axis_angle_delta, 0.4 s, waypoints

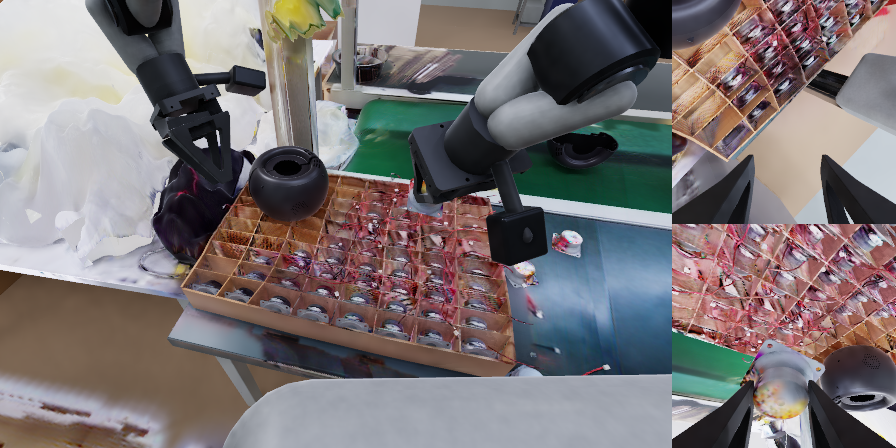R 359 -54 206, 41 14 -90, -32 95 0, 33. L 397 208 205, -41 -36 -84, -63 -55 55, 41. Base. Camera 62 60 459, 70 0 -72, -1 -100 -1

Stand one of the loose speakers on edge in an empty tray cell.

right position: 0.2 0.7 0.5; rotation: 0.17 -0.98 0.02 1.0; gripper: 2.2
left position: 0.0 0.0 0.0; rotation: -0.91 -0.39 0.15 0.1; gripper: 4.2
base: 0.0 0.0 0.0
